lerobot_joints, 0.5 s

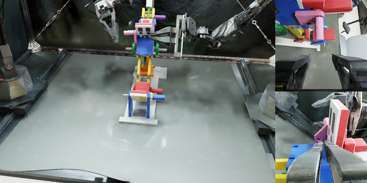R joints -31 2 49 -38 -57 -24, 134 -26 225, -1 100 0, 70 1 71, 0. L joints 45 5 14 -52 82 46, 127 106 217, -63 -49 -60, -70 3 71, 39. Camera -745 -87 587, 82 11 -56, 13 -99 0
{"right_j1.pos": -30.5, "right_j2.pos": 1.5, "right_j3.pos": 48.9, "right_j4.pos": -38.0, "right_j5.pos": -57.1, "right_j6.pos": -23.9, "right_grip.pos": 0, "left_j1.pos": 45.2, "left_j2.pos": 4.9, "left_j3.pos": 14.0, "left_j4.pos": -51.5, "left_j5.pos": 81.9, "left_j6.pos": 46.4, "left_grip.pos": 59}

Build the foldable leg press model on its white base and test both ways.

{"right_j1.pos": -29.2, "right_j2.pos": 2.1, "right_j3.pos": 50.3, "right_j4.pos": -35.7, "right_j5.pos": -57.9, "right_j6.pos": -25.9, "right_grip.pos": 0, "left_j1.pos": 45.2, "left_j2.pos": 4.9, "left_j3.pos": 14.0, "left_j4.pos": -51.5, "left_j5.pos": 81.9, "left_j6.pos": 46.4, "left_grip.pos": 61}
